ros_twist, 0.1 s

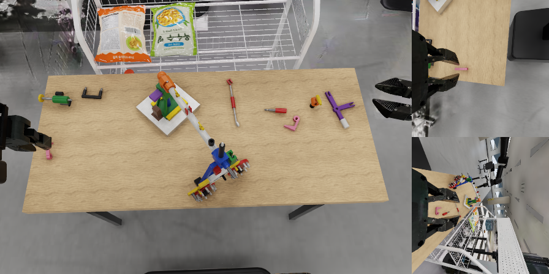R 497 -385 250, 39 90 -18, 91 -41 -5, 37. L 464 447 67, 11 1 -99, -8 100 0, 27. Camera 157 10 846, 38 -2 -92, -3 -100 0

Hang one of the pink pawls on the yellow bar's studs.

right_twist: {linear: {x: -0.033, y: -0.015, z: -0.014}, angular: {x: -0.11, y: 0.00, z: 0.10}}
right_gripper: {position: 0.038}
left_twist: {linear: {x: 0.000, y: 0.000, z: 0.000}, angular: {x: 0.00, y: 0.00, z: 0.00}}
left_gripper: {position: 0.026}
